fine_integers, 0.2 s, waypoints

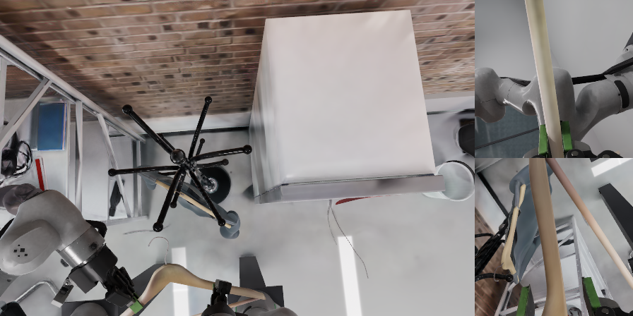R 175 -199 1629, 14 11 -98, -94 32 -10, 47. L 164 -9 1595, -79 -53 -31, 25 18 -95, 13. Camera 380 -268 2419, 15 -1 -99, -7 -100 0
17504,-19930,162906,-17275,23999,112,4672,16356,-885,159466,-10167,-19188,13878,1264

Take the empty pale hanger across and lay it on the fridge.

18516,-19081,160453,-17536,23754,394,4657,16375,-883,159476,-10188,-19194,13886,17
